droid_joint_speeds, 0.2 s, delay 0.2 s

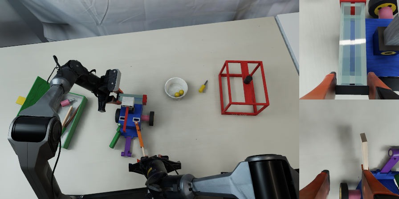R joints 86 99 -51 -38 46 -61, 120 -1 70, 46 6 -89, 7 99 10, 30. L joints -2 123 -84 -41 66 114, 367 99 73, -13 -55 -82, -97 23 0, 31. Camera 9 -5 867, 39 -1 -92, -12 -99 -4

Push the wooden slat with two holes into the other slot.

[0.12, 0.10, -0.08, -0.07, 0.09, -0.04, 0.70, 0.00, 0.00, 0.00, 0.00, 0.00, 0.00, 1.00]
